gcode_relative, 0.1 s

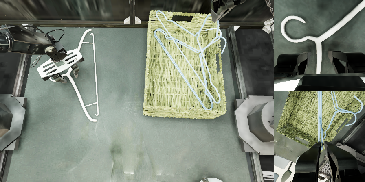R 219 -218 313, -6 10 -99, 49 -87 -12, 3. L 176 235 17, 0 -1 -100, 55 -84 1, 34. Camera -117 -18 710, 33 -1 -94, 1 -100 1

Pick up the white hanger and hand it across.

T1 G91 G1 X0.7 Y-1.5 Z-12.8 A0.8 B0.3 C0.2 S0.0
T2 G91 G1 X0.2 Y0.4 Z-0.9 A0.0 B0.0 C0.0 S34.3
